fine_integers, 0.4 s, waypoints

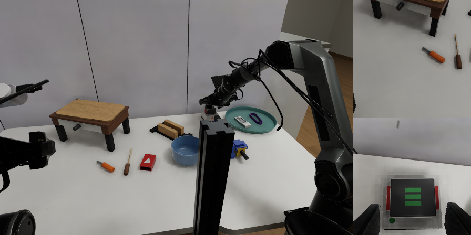R 560 -240 76, 64 5 -76, 9 -100 1, 52. L 110 290 264, 84 -8 -54, -5 -100 6, 100. Camera -224 70 498, 85 -16 -50, -18 -98 0
56031,-23982,7602,-29248,-1345,-10702,5162,11023,29012,26424,26950,-317,14628,9980

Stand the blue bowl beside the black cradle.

42897,-13213,11970,-30303,699,-8115,3564,11025,29008,26425,26948,-316,14626,9980
